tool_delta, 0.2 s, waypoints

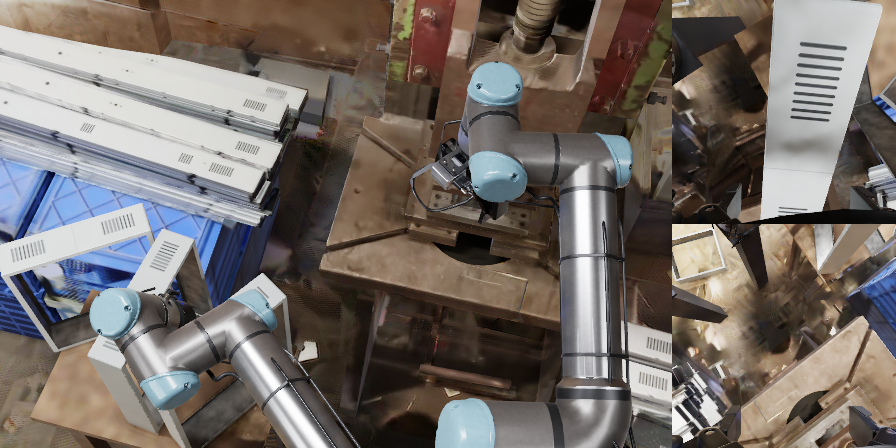R 226 1206 812, -1 100 2, -61 -2 79, 87. L -229 1377 653, 32 88 34, -74 0 68, 88. Camera 1784, 0 84 54, 100 0 0

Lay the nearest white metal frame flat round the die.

R506515498501501502500 L513503500501500502500
